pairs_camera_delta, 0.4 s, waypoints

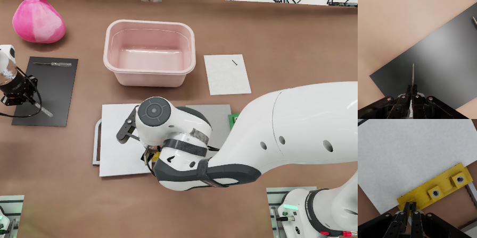R -83 104 820, -10 35 93, 46 -82 35, 5. L -529 -68 844, -10 38 92, 57 -74 36, 3. Camera 859, 10 -37 -92

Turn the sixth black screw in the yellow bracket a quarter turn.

R: position x=+0 y=+1 z=+4 rotation rx=-3.0 ry=+7.5 rz=+19.5 grip=-5 | L: position x=+8 y=-9 z=-34 rotation rx=+1.0 ry=-0.3 rz=-0.7 grip=-2
